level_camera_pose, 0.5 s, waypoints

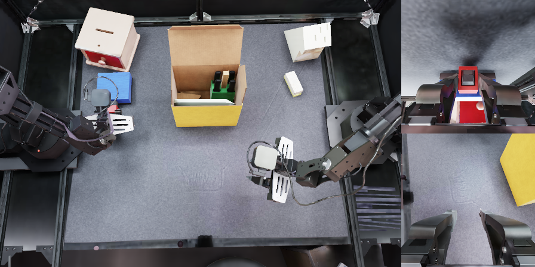R 122 848 154, -63 76 14, 20 -1 98, 34. L -286 983 366, -3 73 69, -100 -1 -4, 28. Camera 1010, -1 96 29, 100 1 0
R531712288437576514520499598034 L428746342497573569400499496028

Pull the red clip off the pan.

R531712288437576514520499598035 L428710338535572559414500551000
